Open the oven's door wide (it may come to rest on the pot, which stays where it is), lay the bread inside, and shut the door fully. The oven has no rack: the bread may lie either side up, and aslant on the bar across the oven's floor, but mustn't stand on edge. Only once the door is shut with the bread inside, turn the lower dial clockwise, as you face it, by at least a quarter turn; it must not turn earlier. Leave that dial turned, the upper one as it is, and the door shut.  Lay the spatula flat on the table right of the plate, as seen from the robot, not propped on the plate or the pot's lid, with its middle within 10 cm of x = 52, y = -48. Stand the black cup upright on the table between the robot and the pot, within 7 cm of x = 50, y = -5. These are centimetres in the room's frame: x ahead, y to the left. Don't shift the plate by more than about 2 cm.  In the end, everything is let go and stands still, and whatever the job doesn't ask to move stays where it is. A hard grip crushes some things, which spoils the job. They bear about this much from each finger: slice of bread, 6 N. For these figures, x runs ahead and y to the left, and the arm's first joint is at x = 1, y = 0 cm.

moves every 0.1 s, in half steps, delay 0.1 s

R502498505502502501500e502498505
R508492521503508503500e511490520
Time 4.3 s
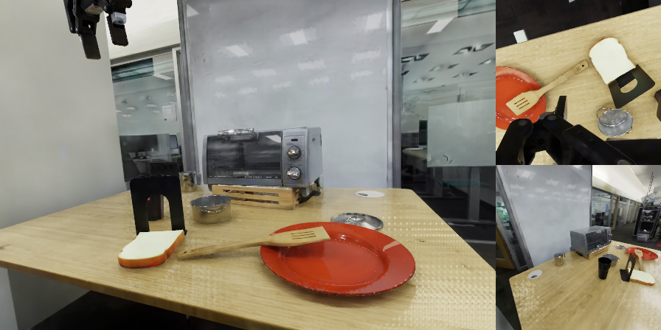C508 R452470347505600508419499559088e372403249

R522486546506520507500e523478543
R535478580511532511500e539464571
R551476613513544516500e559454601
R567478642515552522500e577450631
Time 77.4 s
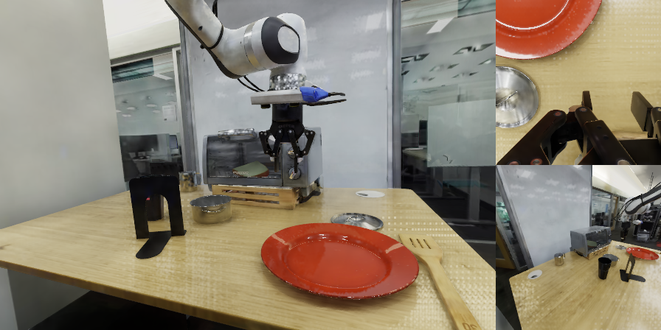C508 R518528403492600498408493538045e445428317

R261470596504504495500e378404522
R238470577506508496500e364402507
R304478542503508497500e392422497
R287476530504508495500e383422489
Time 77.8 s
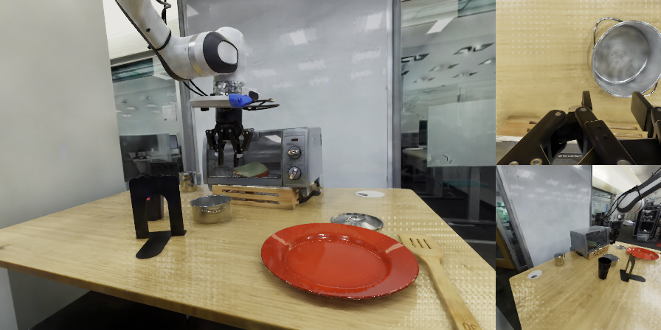C508 R479524422490599501408491539045e430418322

R289478514506510496500e384426476
R287480504505512498500e385430468
R312482491505510498500e398438465
R373484482504508495500e421452466
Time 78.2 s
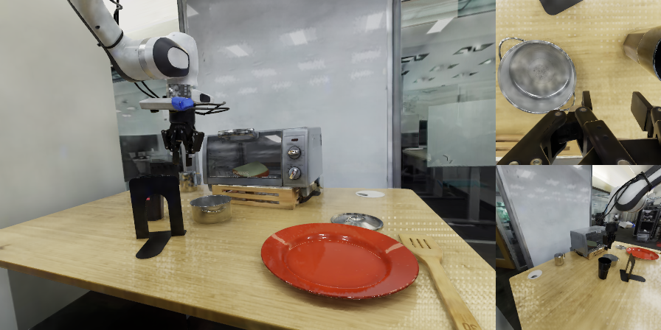C508 R446523427488599502410488543045e417410321

R440486478504506495500e450468470
R486490481504504495500
R507494488504504495500
R509496495504502495500
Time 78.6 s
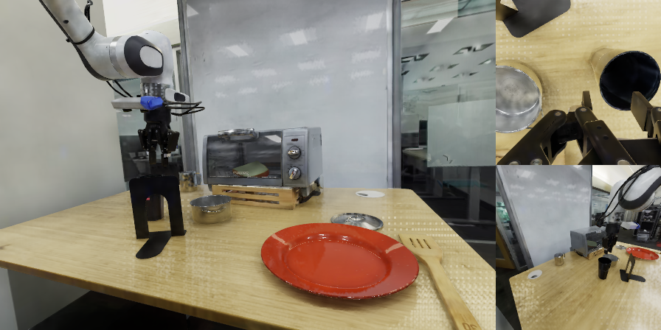C508 R438521424489599503411489545045e411406319

R503496499
R497494501
R496492500
R496492498
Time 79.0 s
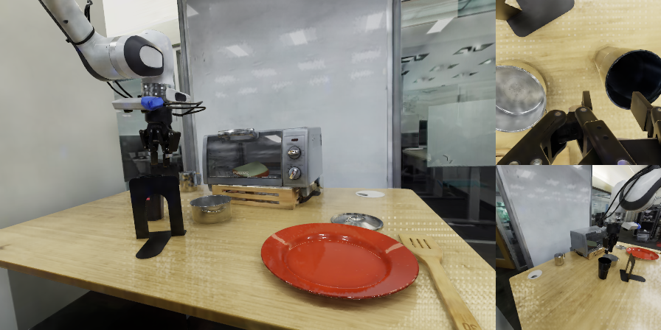C508 R439521424490599504411489545045e410406318

R498494499
hold
hold
hold
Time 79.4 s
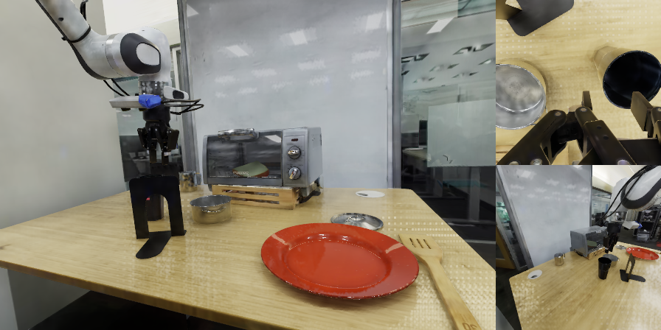C508 R439520424491599505411490545045e409405318

R501504503
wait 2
R495528502
R491552501
R488572502
R489580504
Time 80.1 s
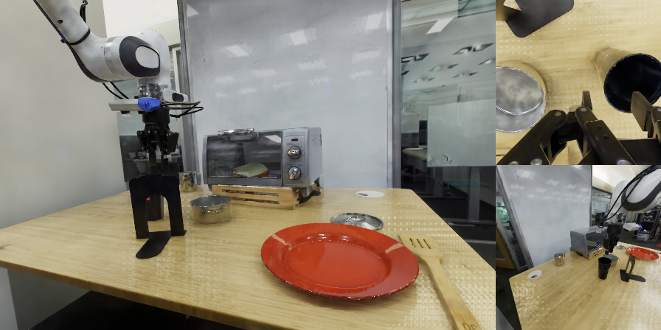C508 R438525423491599505411490545045e410406319

R492578508
R498570510
R501548509498500499460
R505528509499500497460
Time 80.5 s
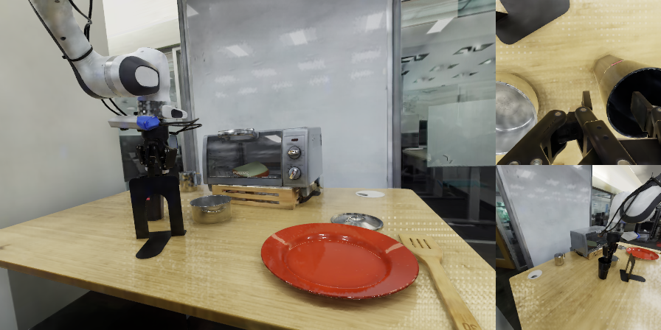C508 R436535423489599505412488545042e411408322

R506514507499498497460
R508506506499498497468
R507504505499498497478
R507504505499498497488
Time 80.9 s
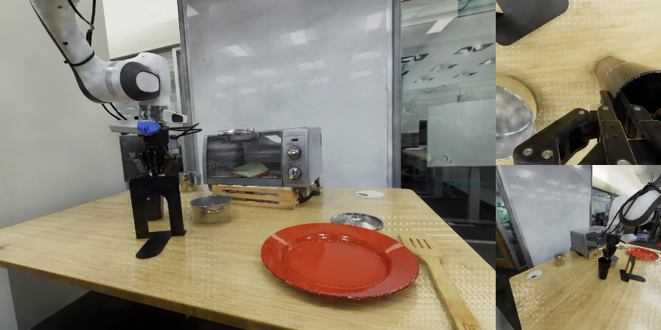C508 R436536423489599505412488545005e412409323

R507504505499498497495
R507504505499500497495
R505506504498500499495
R502506505
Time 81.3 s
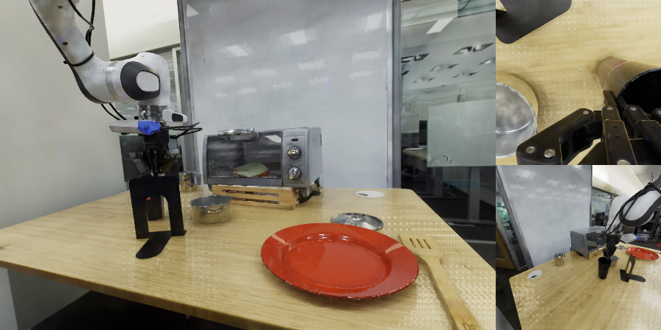C508 R436535424491599505411490545005e412409323

R500506504
R501506503
R499506502
R498478499
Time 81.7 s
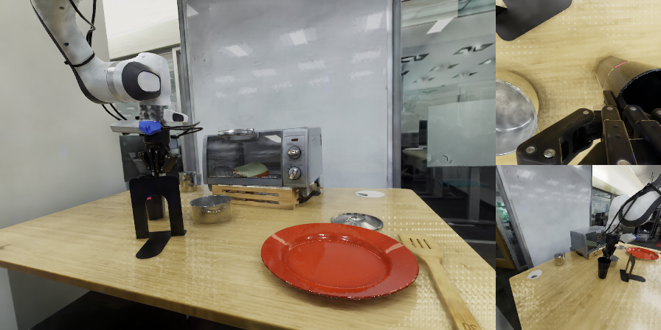C508 R437536424491599505411490545005e412409323

R498448499
R497414497
R494384493
R492378488
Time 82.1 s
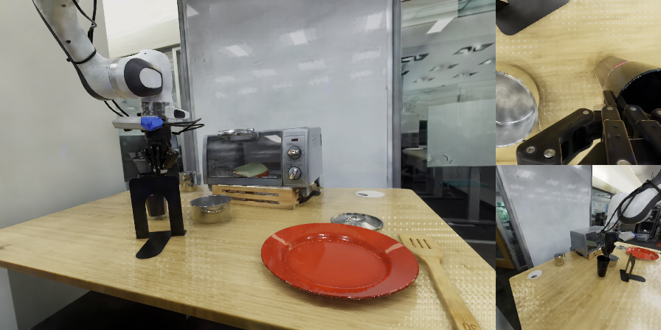C508 R438530426491600505411490545005e411408322

R488382482
R483416478
R481446479
R481470479
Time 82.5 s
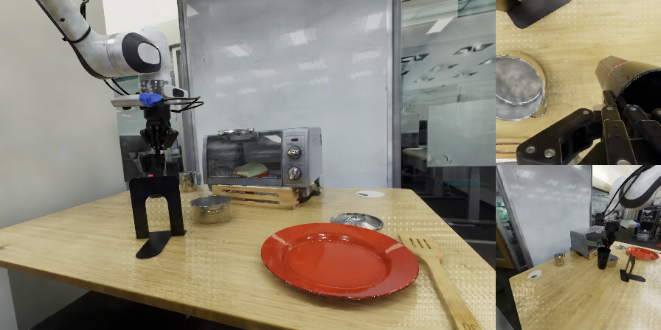C508 R439518426493600505411492544005e409405319

R482480481499500506495
R482482481499500506495
R482482481499500506495
R486482483
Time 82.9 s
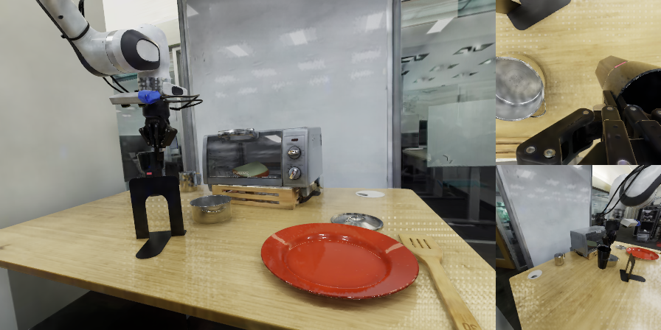C508 R438517426492600504411490545005e408405318

R492484483
R497490488
R499496491
R500500496
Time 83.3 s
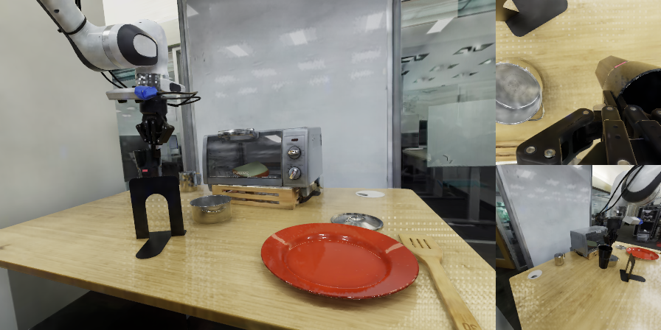C508 R436515424490599504411489545005e407404316

hold
R501504503
R500502504
R502502505
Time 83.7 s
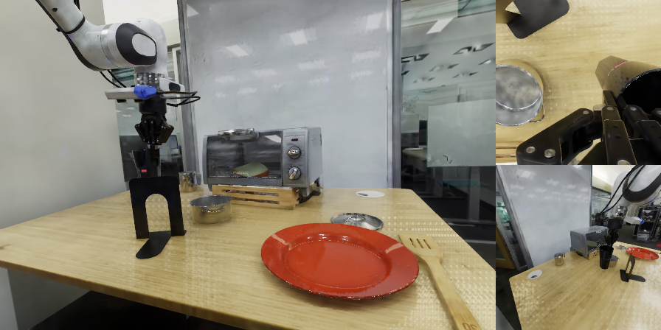C508 R436515423490599504411489544005e407403315

R502502505
R502502505
R502502505
R502502505
R502502505
R529502493
R558502481
R571502476
R582502470
R584500466
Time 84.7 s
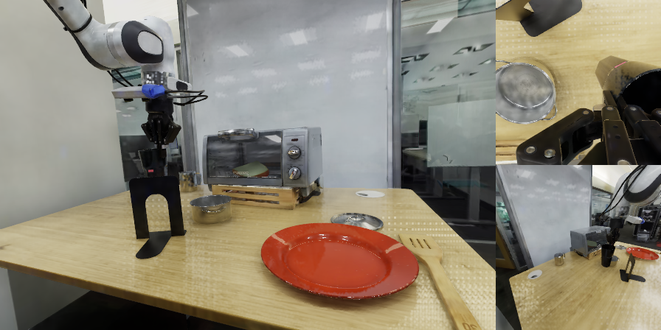C508 R445515420491599505411489545005e409403314

R585500465
R560500476
R560500476
R565500476
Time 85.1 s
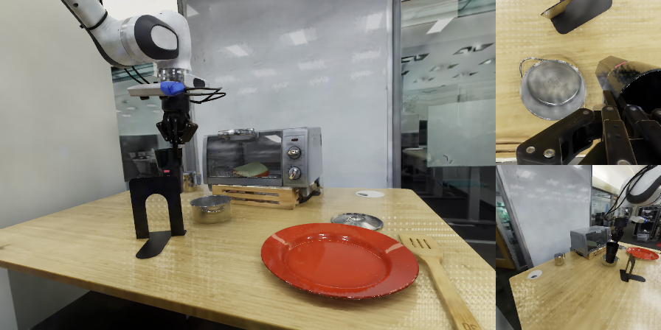C508 R457515415491599505411490545005e411403313

R576500470
R562500477
R564502473
R565502469
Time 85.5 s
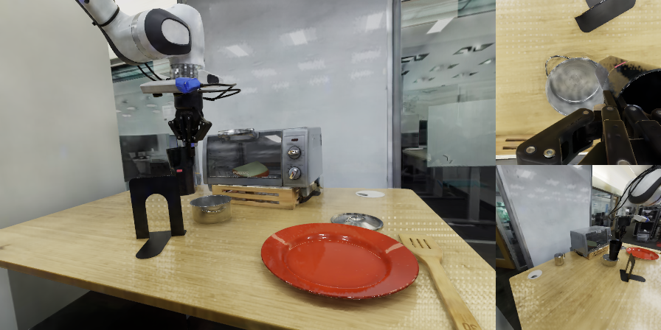C508 R467515410492599506411490545005e414404312

R574502464
R559502473
R557504464
R556504456
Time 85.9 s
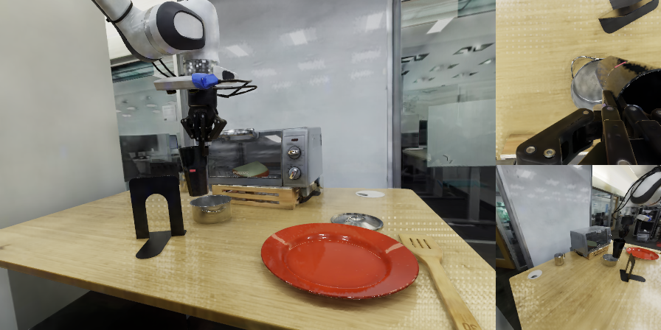C508 R477515404492599506411490545005e416404311

R561504444
R548502455
R539504445
R528504436
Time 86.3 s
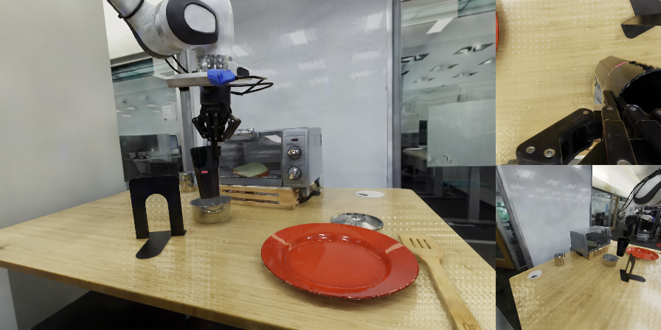C508 R486515397491599506411490545005e418404309

R526504420
R516502433
R490504428
R462508425
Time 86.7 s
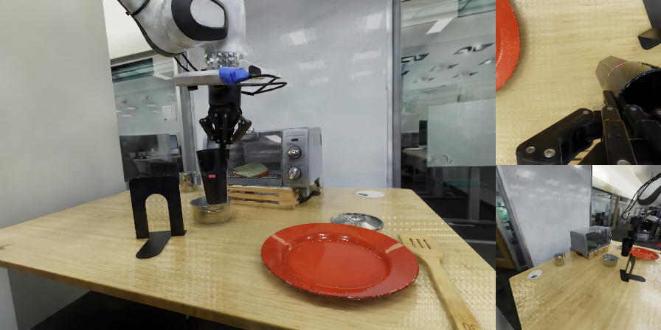C508 R490517388490599505411489545005e417403307

R446514418
R435524424
R428532430
R429534441
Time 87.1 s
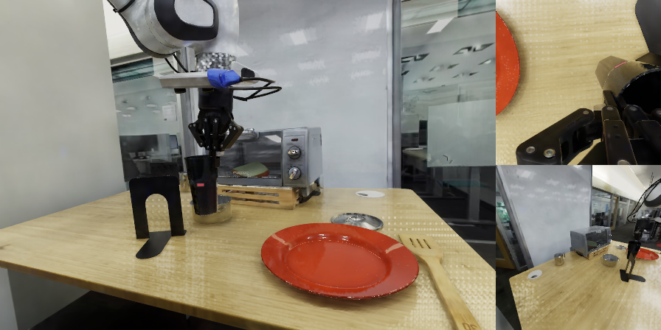C508 R483521378488599504411488545005e413400303

R437548460
R444558478
R460556492
R474550500
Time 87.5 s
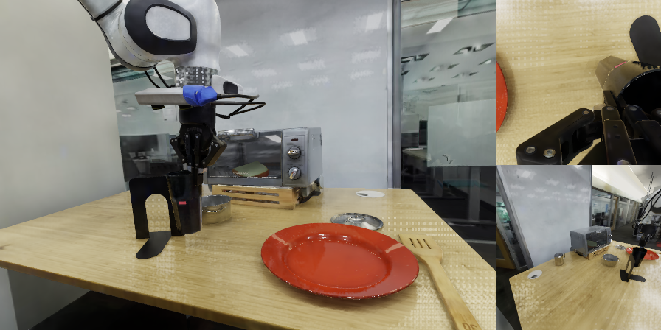C508 R475529372489599504411488545005e410399301

R487542505
R493540510
R497530512
R499520513
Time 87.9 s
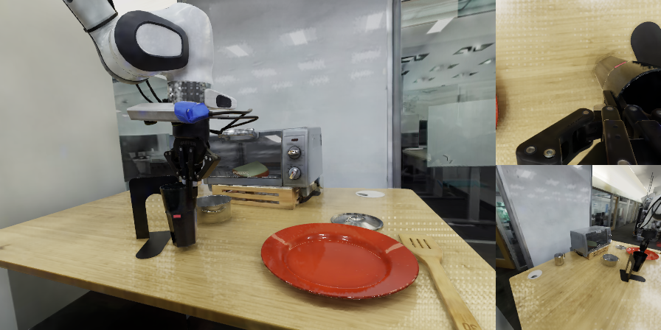C508 R473535372490599504411489545005e411399302

R499512513
R499506513
R499504513501500498515
R499502513501500498515
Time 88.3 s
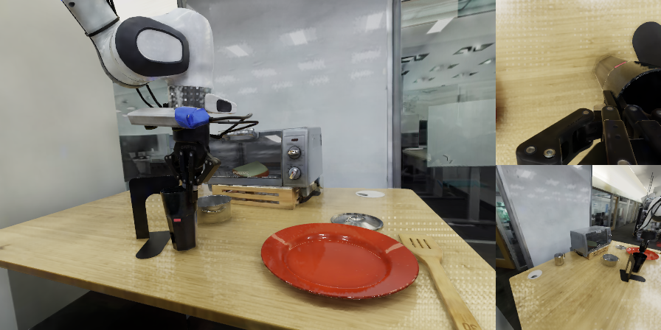C508 R473535372490599504411489544006e411400302

R500502511501502498528
R499502506501502498518
R504472502500502500512
R508442497
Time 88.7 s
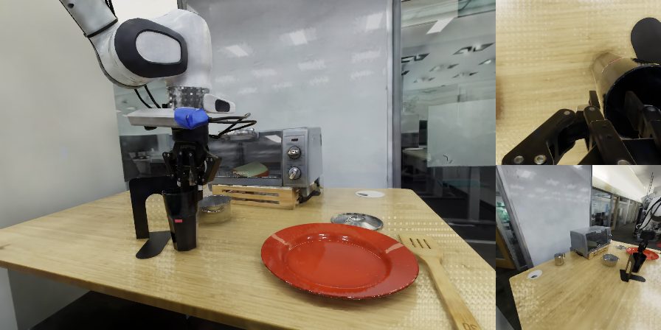C508 R473535374490599505411489544034e411399302

R512412492500502500517
R510388487497502501516
R505384483497502501527
R502390479497502503517
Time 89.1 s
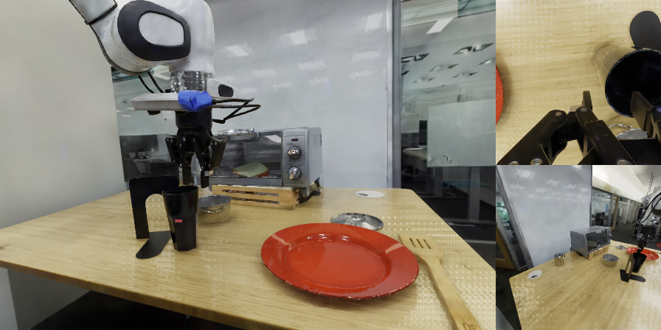C508 R476524374491599506411490544053e408398300

R498424480497502503508
R495454481
R493478482
R492488483
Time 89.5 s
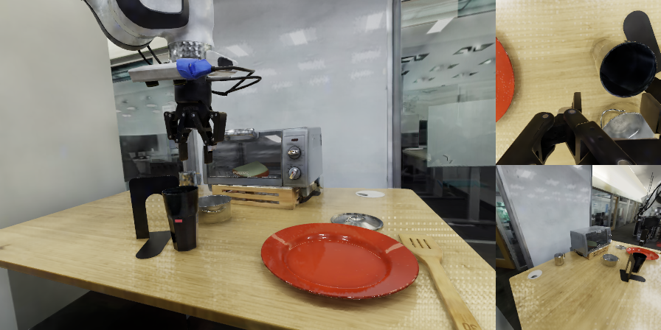C508 R476516374492599506411490544062e404397296

R494490484
R497488488
R499488491
R501490494
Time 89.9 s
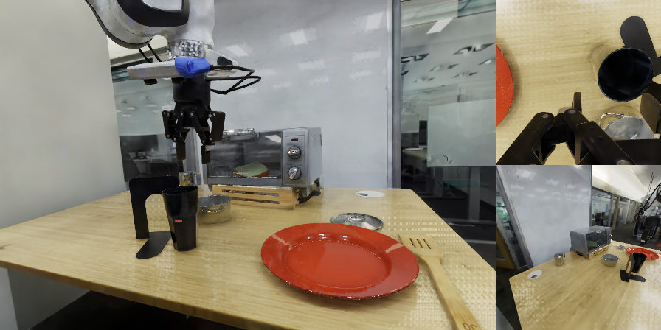C508 R475515373490599505411489545062e403396296

R502494496
hold
hold
hold
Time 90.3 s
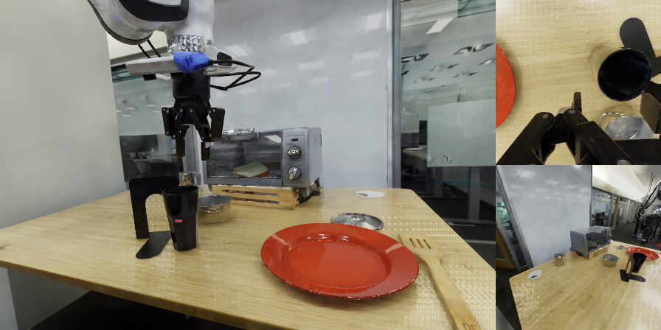C508 R475514372490599505412489545062e403396295

hold
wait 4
R501504498
R501504498
hold
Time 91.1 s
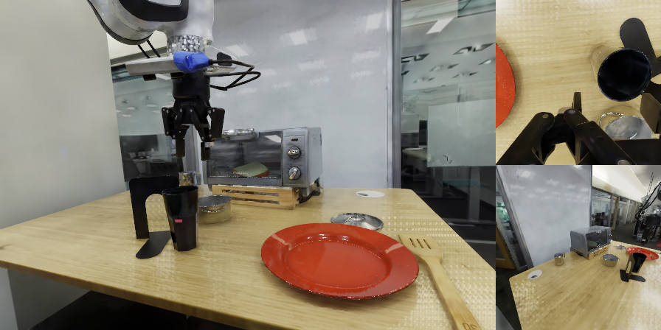C508 R475514372490599505411489545062e402396295

hold
hold
hold
hold
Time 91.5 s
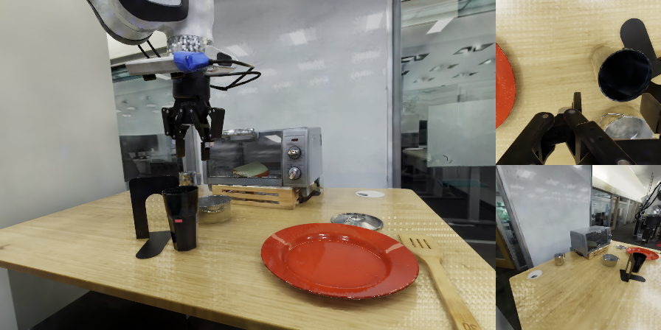C508 R475514372490599504411489545062e403396295

hold
hold
hold
hold
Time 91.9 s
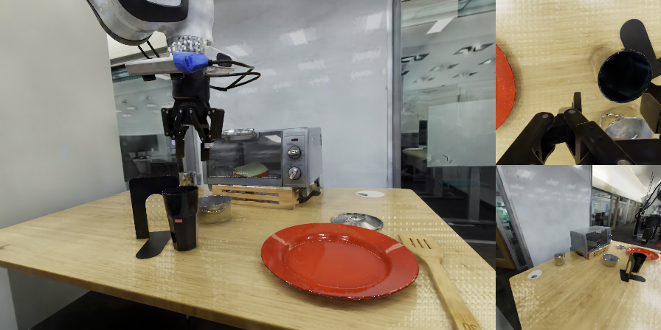C508 R475515372490599504411489545062e403396295

done
